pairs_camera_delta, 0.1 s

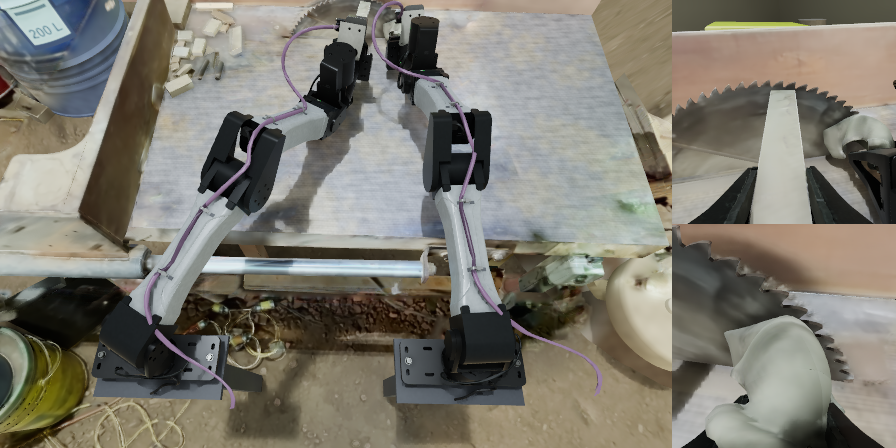R 158 -453 968, -12 -70 70, 99 -12 6, 33. L 42 -414 875, 23 -87 44, 97 22 -7, 23. Camera 726, 0 -41 -91

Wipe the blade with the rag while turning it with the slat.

R: position x=+0 y=+2 z=+2 rotation rx=-0.4 ry=+0.1 rz=+0.0 grip=-33 | L: position x=-23 y=-21 z=-4 rotation rx=+0.2 ry=-0.1 rz=-2.1 grip=-23
